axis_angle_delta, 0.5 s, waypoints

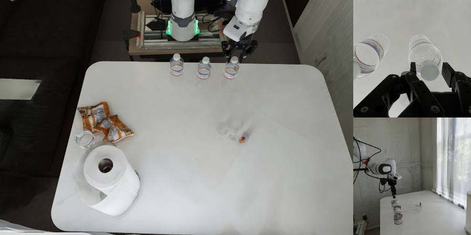R 359 208 191, 1 1 -100, 0 100 1, 45. Camera 1000 -37 924, -45 0 -89, 1 100 0

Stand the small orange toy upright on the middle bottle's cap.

position: 6.0 0.9 5.0; rotation: -1.00 0.00 0.09 0.7; gripper: 4.4
